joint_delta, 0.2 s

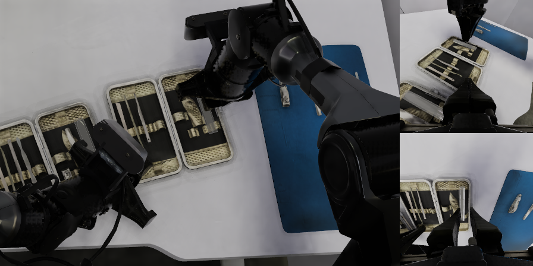R joints 7 111 -65 -2 48 -2, 343 -243 40, 1 0 -100, 25 -97 0, 20. L joints -66 125 -57 -24 -27 9, 243 -134 18, 46 -64 -61, -76 -64 11, 0. Camera 2 -13 851, 32 -23 -92, -6 -97 22

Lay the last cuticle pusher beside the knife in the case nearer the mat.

R432480482502533445499 L501502502493511501500
